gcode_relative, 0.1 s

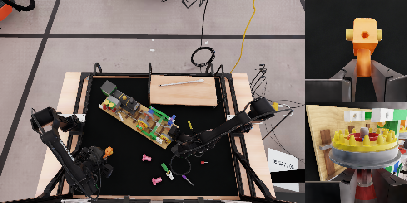R -53 -76 76, 42 66 -62, 32 52 79, 16. L -172 264 72, 46 -29 -84, -54 -84 -1, 15. Camera -297 6 1043, 41 1 -91, 1 -100 -1

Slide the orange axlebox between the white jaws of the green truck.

T1 G91 G1 X0.0 Y0.0 Z0.0 A0.0 B0.0 C0.0 S0.0
T2 G91 G1 X1.0 Y-4.5 Z1.7 A0.0 B0.0 C0.0 S0.0
